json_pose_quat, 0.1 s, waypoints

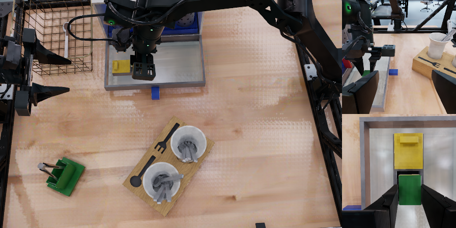R 101 55 79, 2 31 -95, 100 -2 1, 25. L -5 200 221, -1 -95 -31, -100 1 0, 59. Camera -312 -15 791, 33 -1 -94, -7 -100 -1
{"right": {"position": [0.101, 0.055, 0.079], "rotation": [0.105, -0.706, -0.690, -0.118], "gripper": 0.025}, "left": {"position": [-0.005, 0.200, 0.221], "rotation": [0.417, 0.570, -0.575, 0.413], "gripper": 0.059}}

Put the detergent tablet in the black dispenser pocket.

{"right": {"position": [0.102, 0.054, 0.072], "rotation": [0.102, -0.709, -0.687, -0.120], "gripper": 0.013}, "left": {"position": [-0.006, 0.200, 0.221], "rotation": [0.412, 0.574, -0.577, 0.411], "gripper": 0.060}}
